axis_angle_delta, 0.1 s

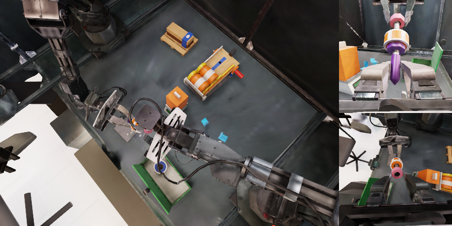R -146 -46 198, -19 64 -74, 96 27 -1, 30. L -168 31 116, 33 -94 10, -94 -33 0, 14. Camera -187 -190 793, 19 22 -96, 74 -67 -1

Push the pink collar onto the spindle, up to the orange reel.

right position: -0.1 0.6 -0.4; rotation: 0.84 0.53 -0.12 0.3; gripper: 0.0
left position: 0.0 0.0 0.0; rotation: -0.91 -0.35 0.24 0.1; gripper: 0.0
